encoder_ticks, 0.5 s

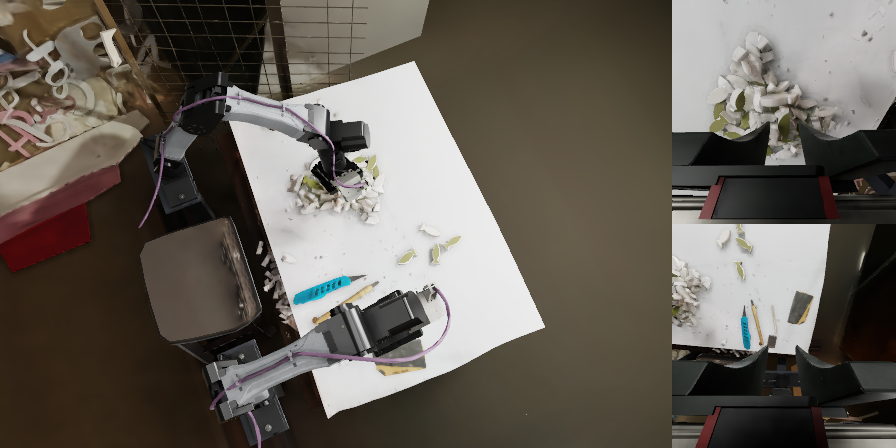R joints -1 86 99 -74 -1 -1, 316 -310 273, 48 2 -88, 2 -100 -1, 43. L joints -25 120 91 -45 25 52, 380 82 58, 5 -49 -87, -99 -16 3, 45. Camera 175 -382 1405, 12 26 -96, 92 -40 0
2041,3032,3171,1208,2033,2032,43,1767,3408,3084,1533,2334,2639,45

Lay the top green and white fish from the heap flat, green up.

2041,3032,3171,1208,2033,2032,44,1767,3407,3083,1532,2334,2637,8
